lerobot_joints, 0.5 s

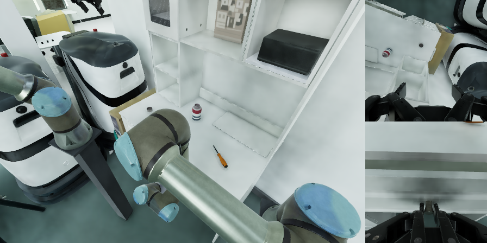R joints 168 -10 103 -179 -135 -81, 153 1 -93, 67 -23 -71, -32 -95 0, 21. L joints 72 -128 112 -103 -83 -15, 368 501 680, 48 -1 -87, 0 100 -1, 88. Camera -261 -226 870, 65 31 -70, 43 -90 0
{"right_j1.pos": 167.6, "right_j2.pos": -9.5, "right_j3.pos": 103.4, "right_j4.pos": -178.5, "right_j5.pos": -134.8, "right_j6.pos": -80.7, "right_grip.pos": 24, "left_j1.pos": 71.8, "left_j2.pos": -127.5, "left_j3.pos": 112.4, "left_j4.pos": -103.3, "left_j5.pos": -82.6, "left_j6.pos": -15.4, "left_grip.pos": 100}

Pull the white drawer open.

{"right_j1.pos": 171.2, "right_j2.pos": -10.5, "right_j3.pos": 102.3, "right_j4.pos": -172.9, "right_j5.pos": -134.2, "right_j6.pos": -75.8, "right_grip.pos": 0, "left_j1.pos": 71.8, "left_j2.pos": -127.5, "left_j3.pos": 112.4, "left_j4.pos": -103.3, "left_j5.pos": -82.6, "left_j6.pos": -15.4, "left_grip.pos": 100}
